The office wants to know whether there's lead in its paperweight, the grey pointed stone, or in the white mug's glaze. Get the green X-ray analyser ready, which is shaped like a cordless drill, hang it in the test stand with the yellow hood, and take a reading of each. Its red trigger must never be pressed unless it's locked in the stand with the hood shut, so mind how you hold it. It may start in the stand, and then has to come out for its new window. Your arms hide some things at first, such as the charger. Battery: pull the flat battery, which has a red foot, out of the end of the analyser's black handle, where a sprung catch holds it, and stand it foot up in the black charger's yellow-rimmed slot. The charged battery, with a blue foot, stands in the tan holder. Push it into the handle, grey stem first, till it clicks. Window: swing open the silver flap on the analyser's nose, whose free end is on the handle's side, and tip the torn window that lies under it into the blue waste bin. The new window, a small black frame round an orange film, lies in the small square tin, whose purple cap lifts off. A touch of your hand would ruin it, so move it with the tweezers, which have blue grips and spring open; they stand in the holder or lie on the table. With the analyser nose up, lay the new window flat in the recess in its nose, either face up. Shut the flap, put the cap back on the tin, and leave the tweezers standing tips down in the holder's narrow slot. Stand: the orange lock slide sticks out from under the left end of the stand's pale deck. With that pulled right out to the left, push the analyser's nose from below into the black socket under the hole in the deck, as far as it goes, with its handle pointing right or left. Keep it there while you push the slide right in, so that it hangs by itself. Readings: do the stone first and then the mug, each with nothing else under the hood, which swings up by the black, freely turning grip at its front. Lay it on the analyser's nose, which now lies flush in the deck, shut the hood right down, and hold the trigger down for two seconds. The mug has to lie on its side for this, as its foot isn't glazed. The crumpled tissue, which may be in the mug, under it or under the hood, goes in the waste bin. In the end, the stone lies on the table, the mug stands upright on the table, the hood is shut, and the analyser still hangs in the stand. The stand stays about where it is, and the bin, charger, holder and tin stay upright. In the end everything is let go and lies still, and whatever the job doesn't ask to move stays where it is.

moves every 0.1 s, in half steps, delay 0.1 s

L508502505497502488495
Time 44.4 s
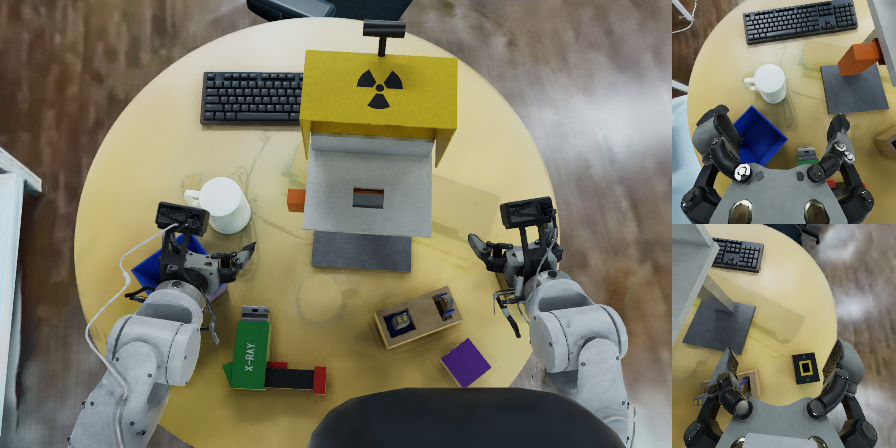C571 R571710322488556582599498516121e590707201 L450710318511559580599503484120e411692199

L515504507494502477495
L519504515489502463488
L527504518486506451491
L522504522484504449486
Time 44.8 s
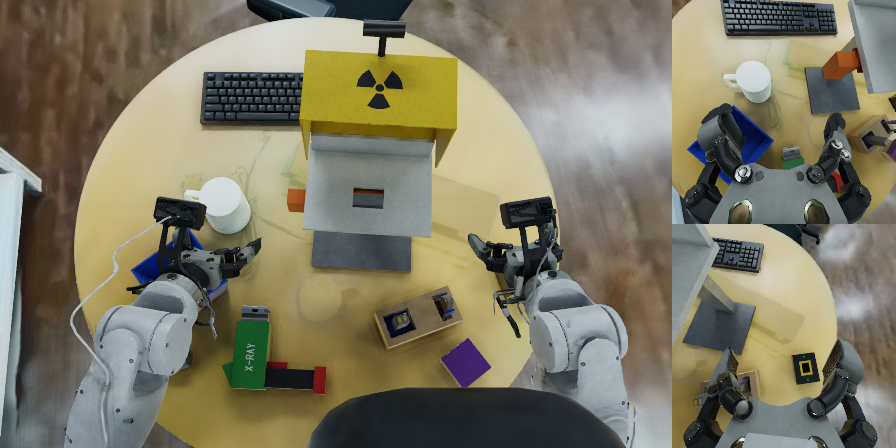C571 R571710322488556582599498516121e590707201 L456711320531560574595475481108e415694201

L522506522484502449490
L524504524486504447485
L526506522484504447490
L524508522484504449485
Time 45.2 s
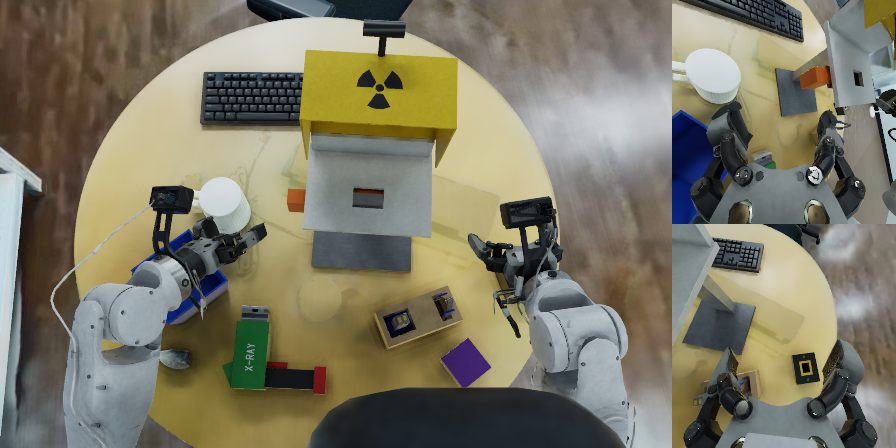C571 R571710322488556582599498516121e590707201 L463712323556551566577438483091e421698206

L527506520484506447490
L525506520484504447485
L526506522484504447490
L529508520484504447486
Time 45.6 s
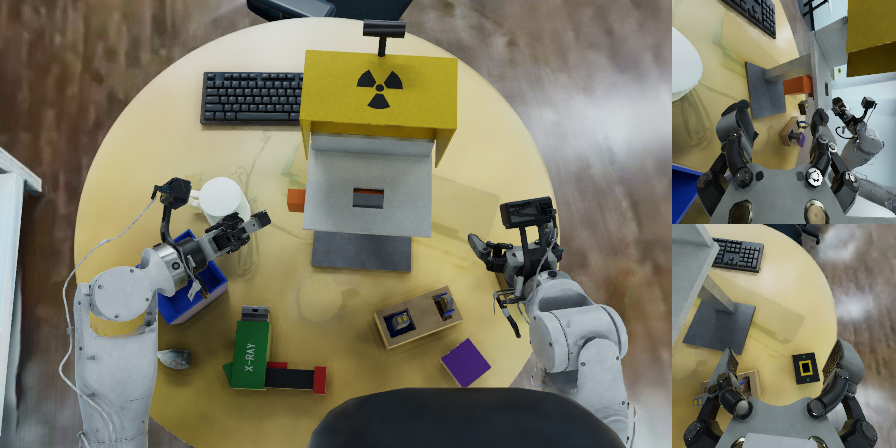C571 R571710322488556582599498516121e590707201 L470712327575532558546412488073e428700212

L527508520484504447491
L527506518486504449493
L525506518488504453500
L517504511490504467500
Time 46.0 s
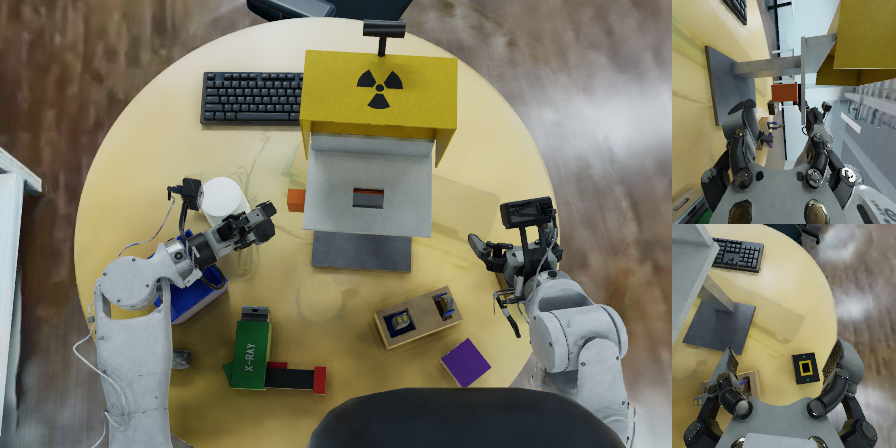C571 R571710322488556582599498516121e590707201 L476712330585507553510401497063e435700219

L509504509494502479500
L504500506497500490500e492496505
Le488498499
hold
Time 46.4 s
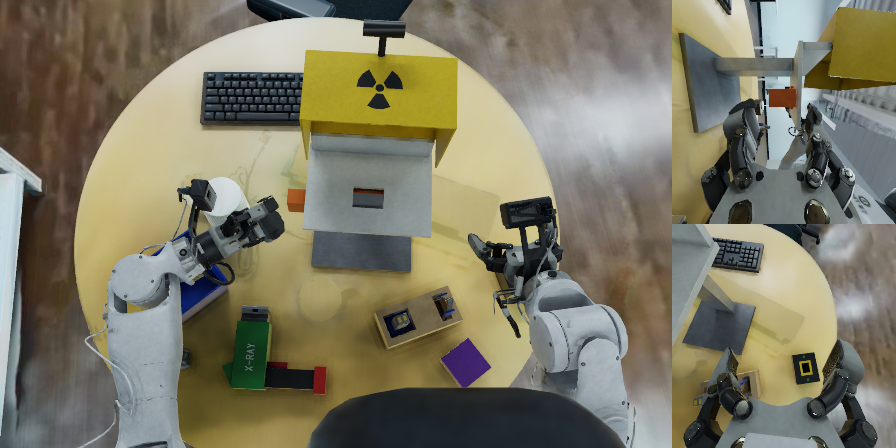C571 R571710322488556582599498516121e590707201 L477713331585501552501400500063e436700222

hold
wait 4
L512500505
L523500512
L535498519
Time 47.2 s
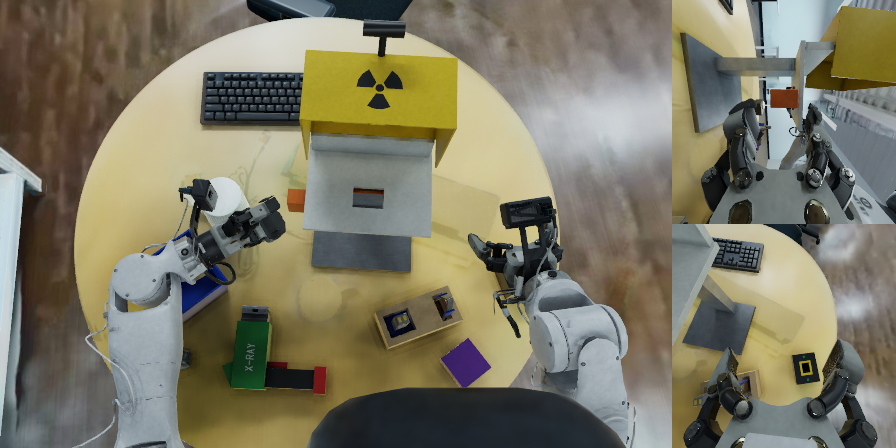C571 R571710322488556582599498516121e590707201 L479713332585501552501400500063e437700223

L541496521
L535496517502502500500
L525496512
L511498509500500500460
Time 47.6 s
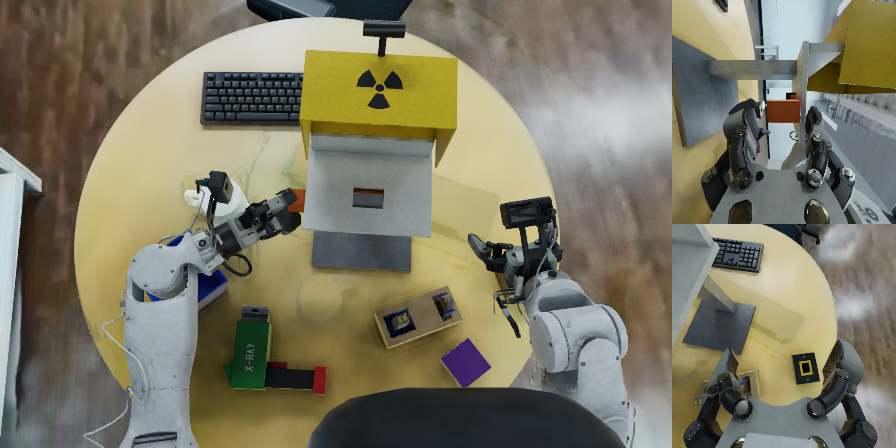C571 R571710322488556582599498516121e590707201 L486713335586501551501400500063e439699226

L506498502500500500460
L502500500500500500471
L502500500500500500475
L502500500500500500475
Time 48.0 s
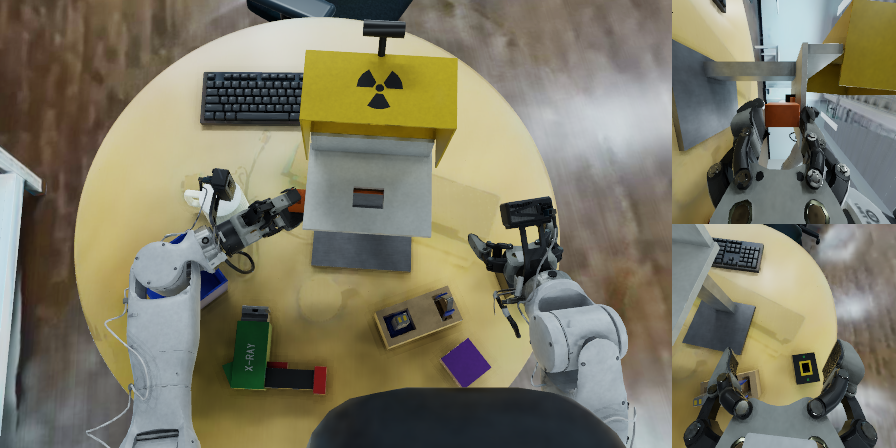C571 R571710322488556582599498516121e590707201 L486712336586501551501400500045e439699226

L502500500500500502475
hold
hold
hold
hold
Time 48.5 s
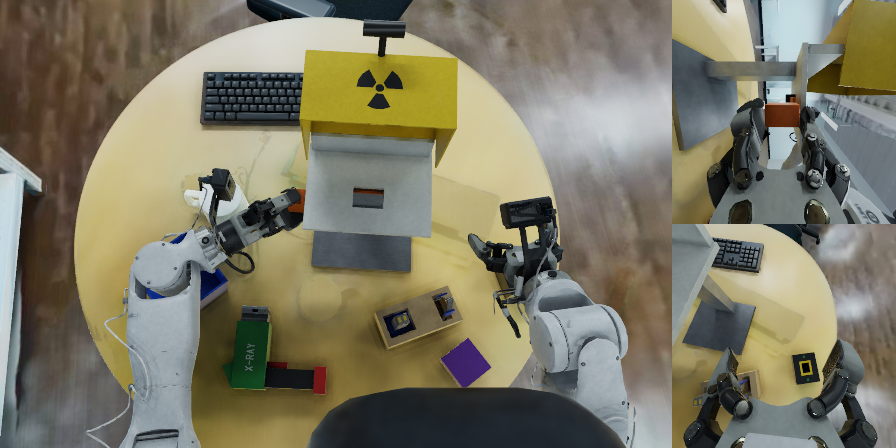C571 R571710322488556582599498516121e590707201 L486713336586501551502400500045e439699226

L482500503
L464500503
L441500506
L431500505
L439500505
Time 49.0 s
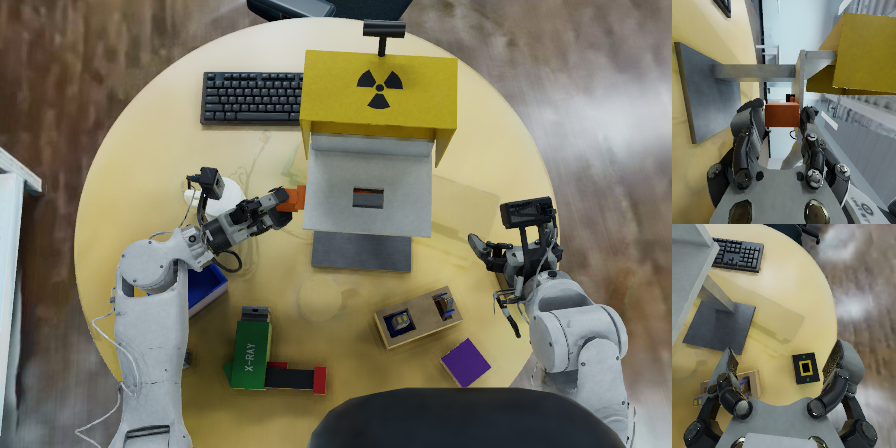C571 R571710322488556582599498516121e590707201 L477713336586502551502400500045e436698228

L452500504
L472500502
L486500501e484496499
L494500502e486496497
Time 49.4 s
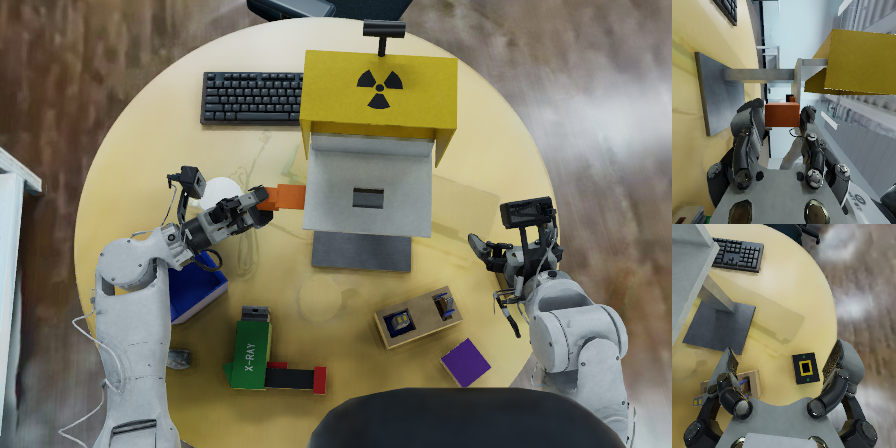C571 R571710322488556582599498516121e590707201 L472713336586502551502400500045e432697229

L494500502
L496500502
L496500502
L496500502
L496500502
L496500502
L496500502
L496500502
L496500502
L496500502
L496500502500498498517
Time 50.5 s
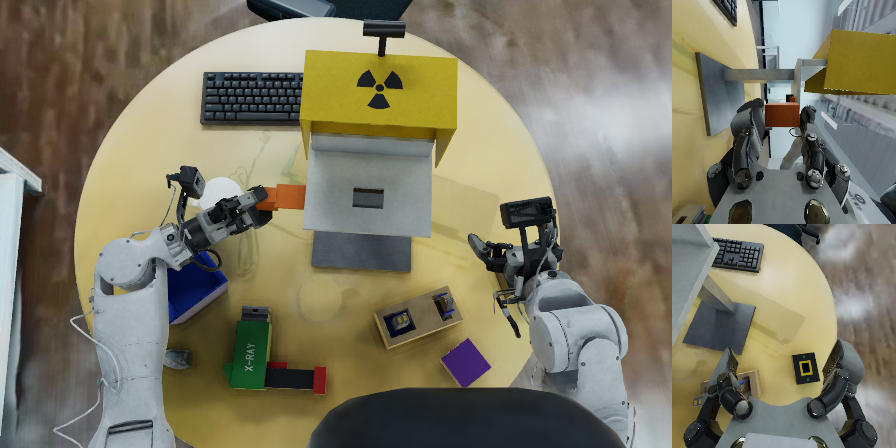C571 R571710322488556582599498516121e590707201 L472713336586502551502400500045e431696229

L496500502500498498517
L496500500500500498514
hold
hold
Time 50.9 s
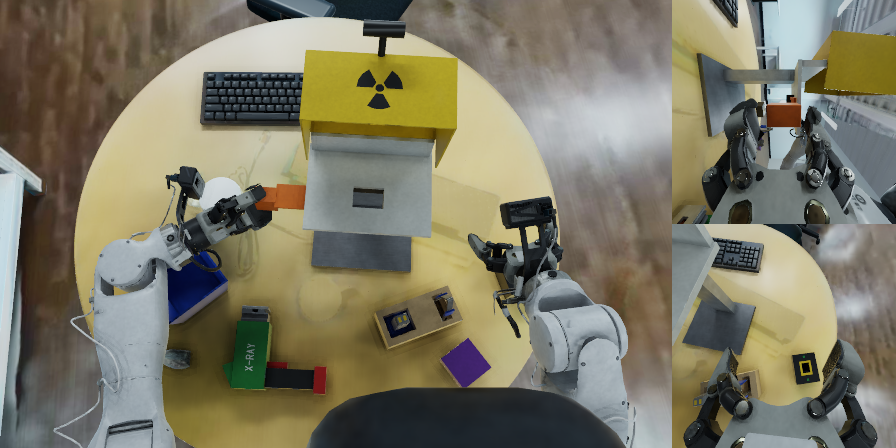C571 R571710322488556582599498516121e590707201 L472713337586501551502400500061e431696229

L498496500
hold
L479498488
L460498477
L453504464497502510500
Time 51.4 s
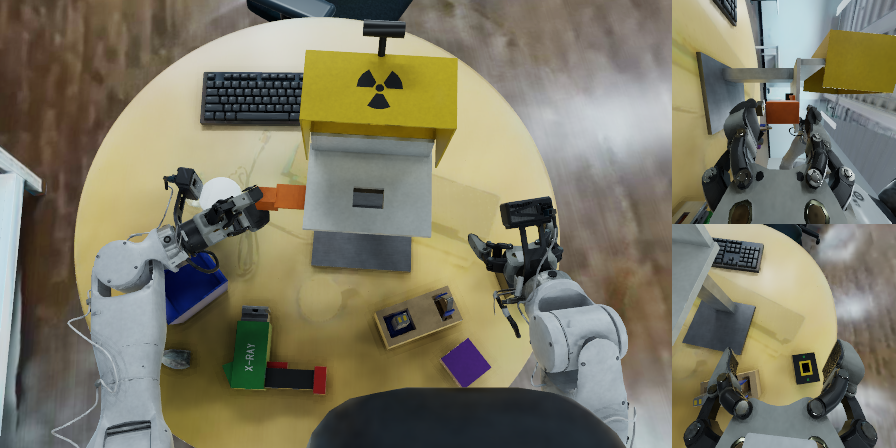C571 R571710322488556582599498516121e590707201 L468713334586501551501400500061e428696227

L457508459495506518500
L478514448491512533505e437486459
L498524444486518547505e427478460
L513528435486522555507
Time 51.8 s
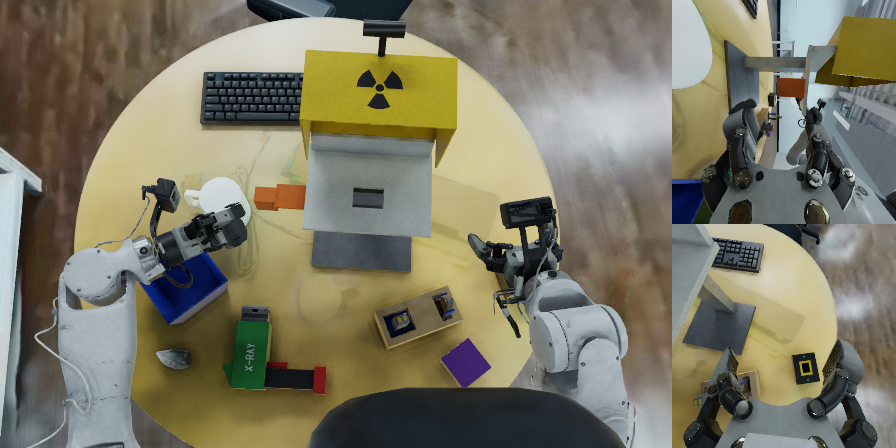C571 R571710322488556582599498516121e590707201 L462717325587525543524403506065e419694221

L511526435486522555505
L509524431486520553507
L509524431488520553505
L512526427488520553507e438452493
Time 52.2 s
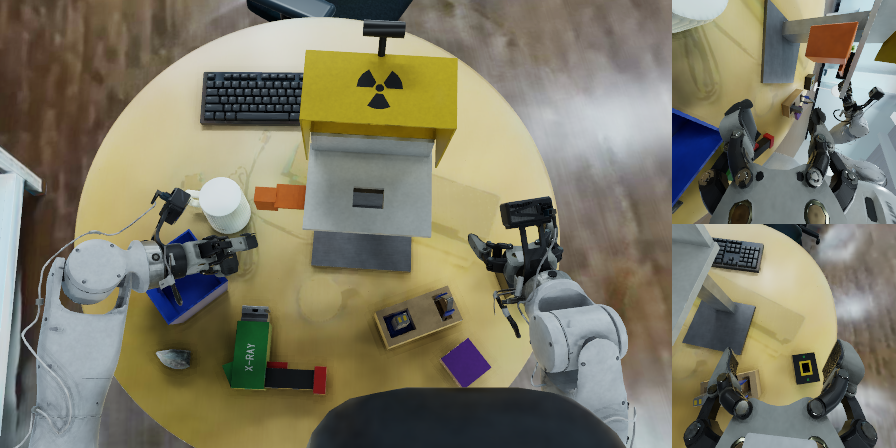C571 R571710322488556582599498516121e590707201 L463723311573562528562422510073e407688217

L510526425488520555505e440446503
L504532420488520557507
L508534420488518553505
L506536420490518553507
